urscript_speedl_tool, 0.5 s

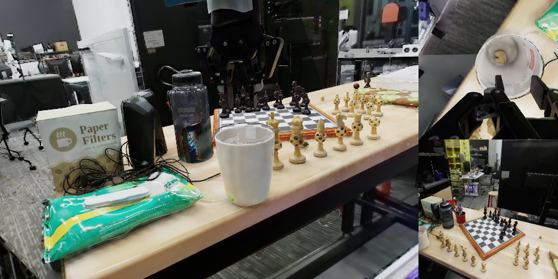R 44 89 441, 2 100 -1, -90 2 43, 38. Camera 266, -3 33 94, 100 9 0

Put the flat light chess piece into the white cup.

speedl(in_tool([0.000, -0.001, -0.025, 0.00, 0.00, 0.00]), a=5)
rq_move(1)
